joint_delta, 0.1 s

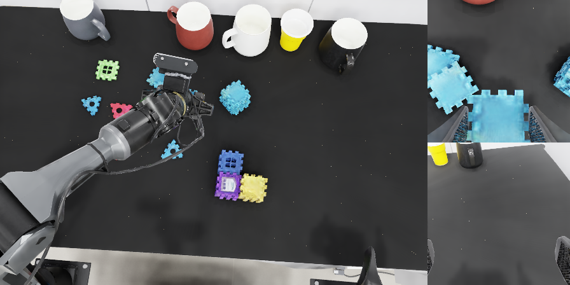R joints -4 -2 -30 -6 64 6, 97 -330 201, 89 -12 -44, -15 -99 -2, 100. L joints -40 110 -81 26 40 -45, 409 60 72, 51 -8 -85, -16 -99 -1, 49. Camera 98 -28 798, 28 2 -96, 8 -100 0

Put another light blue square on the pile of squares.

L529517445320473853490
